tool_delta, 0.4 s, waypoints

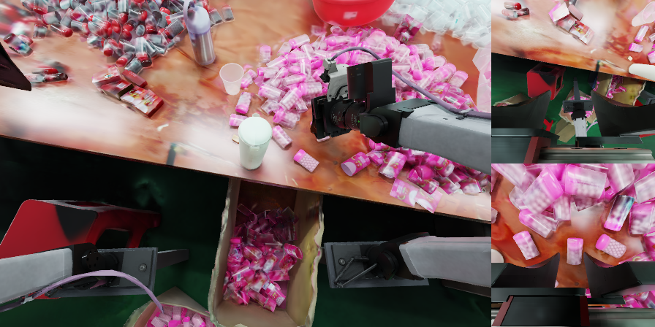R 216 514 299, -19 79 58, 95 0 31, 52. L -361 248 215, 1 88 48, 100 -1 0, 87. Camera 558, 1 94 34, 100 -1 0

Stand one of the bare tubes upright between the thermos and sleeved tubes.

R507509494496489507501 L500500500500500500500
